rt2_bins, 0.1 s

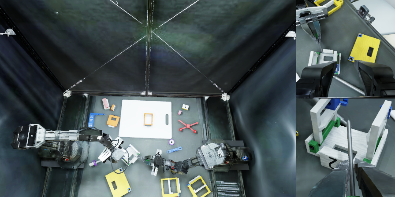R -36 18 54, 25 94 -22, 97 -25 2, 5. L -50 152 163, -42 -38 -82, -77 63 10, 36. Camera -177 10 1254, 42 -2 -91, 2 -100 3

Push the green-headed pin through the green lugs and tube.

0 128 128 128 128 128 128 255 133 129 112 132 118 131 108
